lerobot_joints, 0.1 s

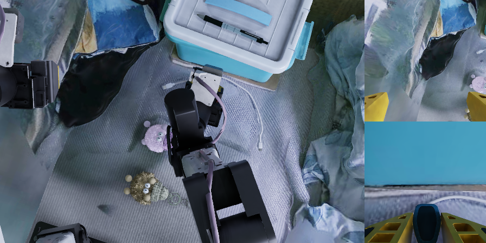R joints 34 117 47 34 29 19, 420 20 13, 85 0 -53, 0 -100 1, 24. L joints 28 77 99 -84 7 12, 255 285 318, 47 13 -87, 25 -97 0, 74. Camera 114 -18 954, 22 7 -97, 30 -96 0
{"right_j1.pos": 34.4, "right_j2.pos": 117.3, "right_j3.pos": 46.6, "right_j4.pos": 33.5, "right_j5.pos": 29.1, "right_j6.pos": 18.9, "right_grip.pos": 26, "left_j1.pos": 28.3, "left_j2.pos": 76.9, "left_j3.pos": 99.3, "left_j4.pos": -84.0, "left_j5.pos": 7.0, "left_j6.pos": 12.2, "left_grip.pos": 79}

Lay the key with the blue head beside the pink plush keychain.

{"right_j1.pos": 35.0, "right_j2.pos": 114.9, "right_j3.pos": 45.1, "right_j4.pos": 32.9, "right_j5.pos": 29.5, "right_j6.pos": 19.4, "right_grip.pos": 15, "left_j1.pos": 28.3, "left_j2.pos": 76.9, "left_j3.pos": 99.3, "left_j4.pos": -84.0, "left_j5.pos": 7.0, "left_j6.pos": 12.2, "left_grip.pos": 79}
